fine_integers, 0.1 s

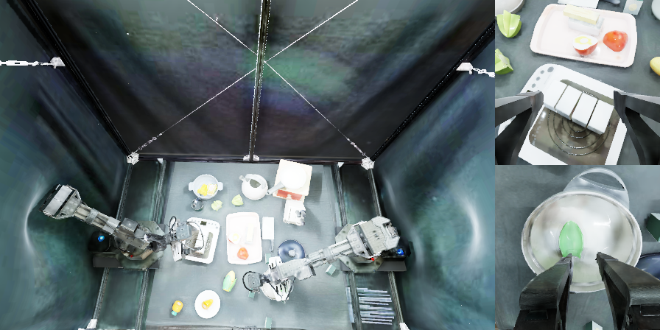R -142 -105 64, -7 -1 -100, 99 14 -7, 22. L 10 220 129, 20 -72 -66, -97 -26 -1, 65. Camera -227 52 1259, 45 -3 -89, 1 -100 3
-14175,-10489,6442,-20267,-23429,812,2222,959,22048,12947,19693,-15112,8991,6500

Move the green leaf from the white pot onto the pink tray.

-14471,-10969,4738,-20848,-22972,894,2300,933,22027,12969,19682,-15110,8984,6500
